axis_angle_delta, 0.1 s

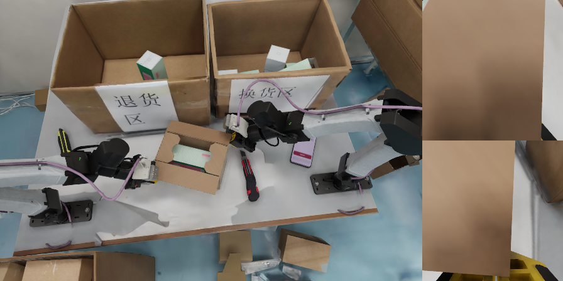R 167 -113 90, 19 72 -66, 97 -26 0, 0. L 64 141 84, -7 -75 -65, -98 17 -9, 0. Camera -205 -24 865, 44 -3 -90, -11 -99 -2

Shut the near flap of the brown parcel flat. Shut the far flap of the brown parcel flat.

right position: 0.1 0.5 0.1; rotation: 0.43 -0.02 0.90 1.1
left position: -0.8 0.6 0.7; rotation: 0.20 0.97 0.16 6.1
